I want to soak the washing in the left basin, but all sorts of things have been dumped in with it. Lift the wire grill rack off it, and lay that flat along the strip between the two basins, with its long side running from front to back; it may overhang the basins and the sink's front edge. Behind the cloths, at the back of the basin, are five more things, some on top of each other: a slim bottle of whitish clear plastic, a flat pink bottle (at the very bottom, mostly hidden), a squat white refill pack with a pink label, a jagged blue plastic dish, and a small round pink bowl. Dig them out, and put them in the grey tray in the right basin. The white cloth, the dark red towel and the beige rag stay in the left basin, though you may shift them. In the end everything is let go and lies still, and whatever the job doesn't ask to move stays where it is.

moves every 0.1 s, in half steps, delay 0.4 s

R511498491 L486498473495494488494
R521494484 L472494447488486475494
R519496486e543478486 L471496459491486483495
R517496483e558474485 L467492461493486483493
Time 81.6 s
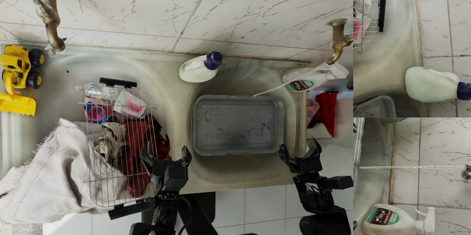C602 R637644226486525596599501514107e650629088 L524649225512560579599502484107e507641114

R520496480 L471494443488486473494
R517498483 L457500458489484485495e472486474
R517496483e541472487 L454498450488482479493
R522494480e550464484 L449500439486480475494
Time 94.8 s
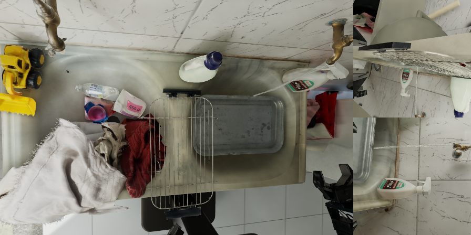C602 R664636203486525596599501514107e671594070 L538668138564517575499403523044e492581067

L475488556491500509509
L474496564489500513509
L474494570489500513506e485512511
L484494547495500508500e494512505
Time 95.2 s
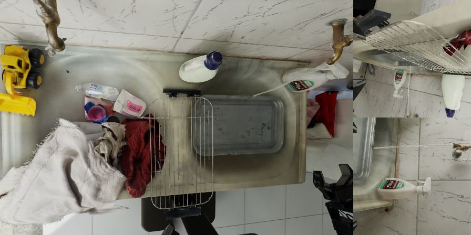C602 R664636203486525596599501514107e671594070 L532660148562526574505405530057e488572068

L482494549495500508508
L477498560489500511508
L474492574491500513506
L484492551495500508500
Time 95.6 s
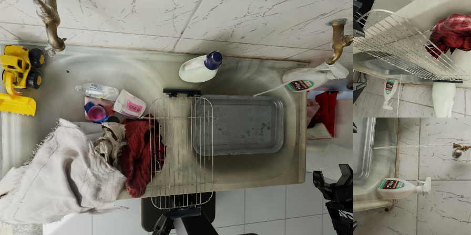C602 R664636203486525596599501514107e671594070 L528660158559536572511408537065e484572070

L484494549495500508509
L477498560489500511509
L474492574491500513506e469534529
L484492551497502508500e485528517
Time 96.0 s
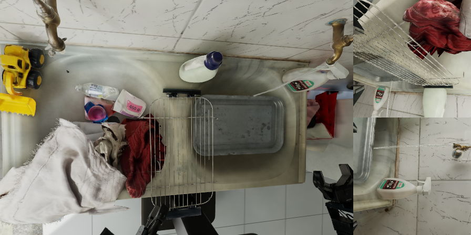C602 R664636203486525596599501514107e671594070 L523660168556546569517412545072e480575073

L483492553497500508508
L477498562489498511508
L476492574489500513506
L486490549495502508500
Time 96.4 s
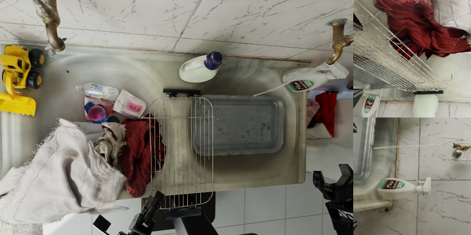C602 R664636203486525596599501514107e671594070 L518660179552555566523417551081e474579078

L486492551497500508509
L477498560489498511509
L474494574489500513506
L484492551495500508500
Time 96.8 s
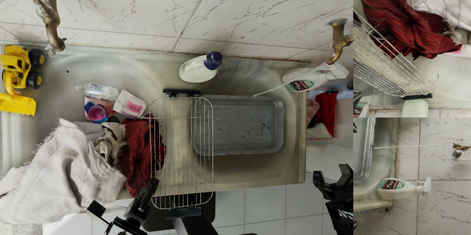C602 R664636203486525596599501514107e671594070 L514659191547563562529423557088e467584087

L484496551495500508510e478520546
L477506560489498511510e470518566
L473502576489500513508
L486498547493500509500
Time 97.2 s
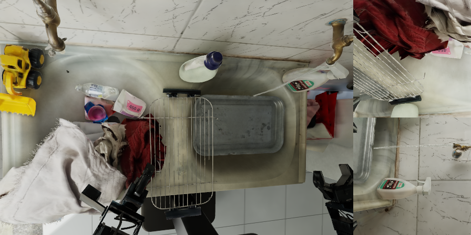C602 R664636203486525596599501514107e671594070 L510659202541571557533430563097e461587097

L486502549493500509500
L483512557489500511500
L476512572489500515500
L486508545491500509500
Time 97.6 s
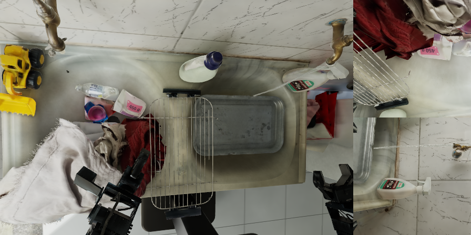C602 R664636203486525596599501514107e671594070 L505661211535578552537438569106e456588109

L486510545491500509500
L481520555487498513500
L478520570486500517500
L486512543491500511500
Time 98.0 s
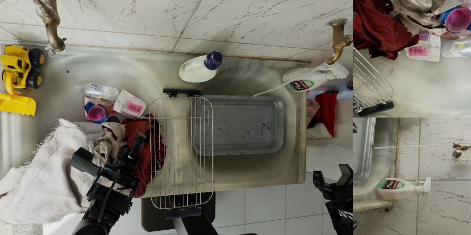C602 R664636203486525596599501514107e671594070 L502663223528584545541446574107e451583128

L484518541491500511500
L482532549487498513500
L479536560486500517500
L481546555487500515500
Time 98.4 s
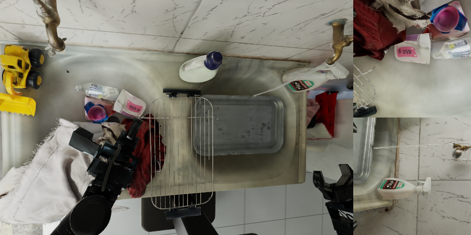C602 R664636203486525596599501514107e671594070 L498667233521590538544456579107e451573149

L484552549489500513500
L489554537489498509500
L493560532489498507500
L494566528492498505500
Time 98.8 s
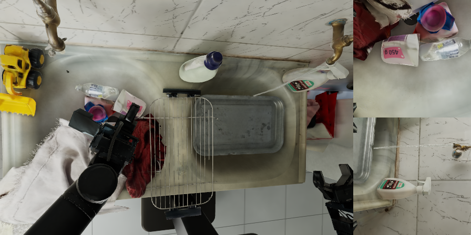C602 R664636203486525596599501514107e671594070 L494673244512595530546468583107e457569166

L494566524492500505500
L495568516494500505500
L499572514496498504500
L499572508494498503500
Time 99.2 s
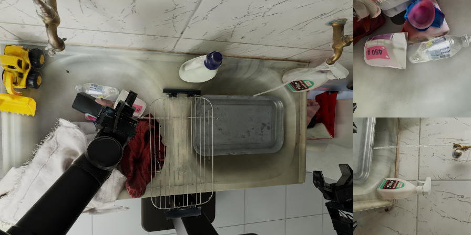C602 R664636203486525596599501514107e671594070 L492683251506597525547475585107e462575176

L500548504
L500538504e516542501
L499538506498500502500e514546497
L502540502
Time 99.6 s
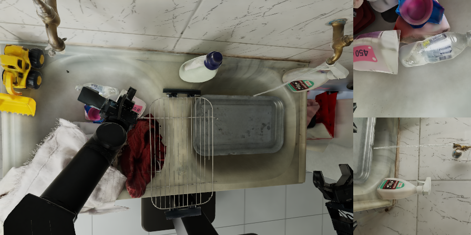C602 R664636203486525596599501514107e671594070 L491697254503598521547480586107e469584183

L504532502
L502522504
L502518504
L502514504e505530490
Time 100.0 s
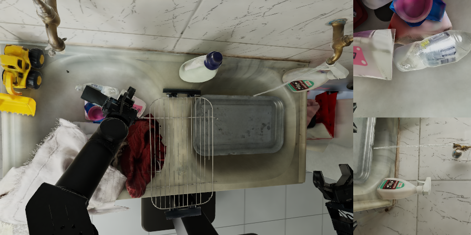C602 R664636203486525596599501514107e671594070 L490705255501598519547483586107e473592184

L502512502e503534486
L502512500498496498500
L498512500
L502510504
